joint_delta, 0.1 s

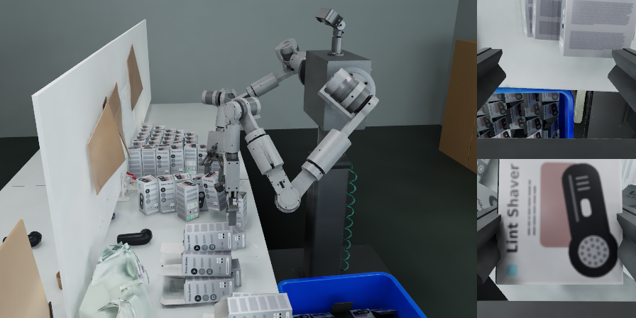R joints 152 -80 -129 -82 52 94 19, 432 -27 185, 17 35 -92, 74 -66 -12, 62. L joints 49 68 -83 -111 -47 139 -50, 400 481 262, 2 1 -100, 2 -100 -1, 74. Camera 502 1778 935, -9 -94 -34, -100 10 0

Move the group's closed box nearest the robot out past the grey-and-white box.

R533443492618463449477496 L501503502498501501498500
